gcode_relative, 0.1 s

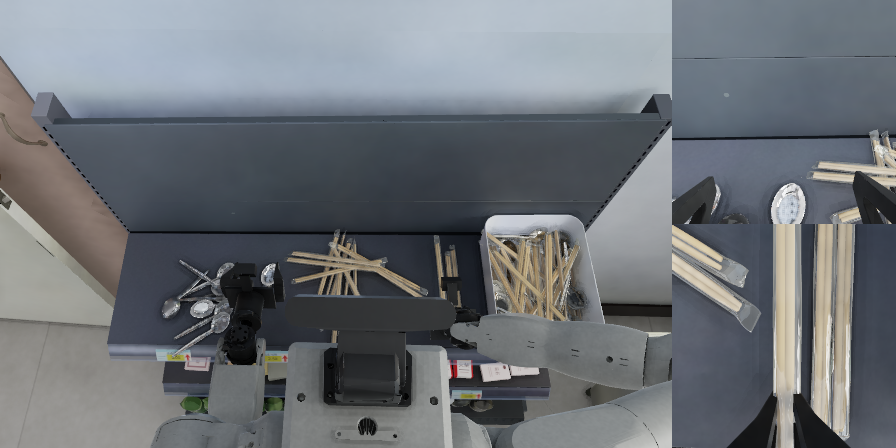R 372 -203 37, 38 2 -93, 4 -100 -1, 9. L 455 232 151, 95 -2 -32, -2 -100 2, 89. Camera -48 19 1330, 46 3 -89, 2 -100 -2

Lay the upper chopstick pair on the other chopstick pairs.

T1 G91 G1 X-1.3 Y-1.4 Z-3.7 A-0.1 B0.2 C-0.2 S0.0
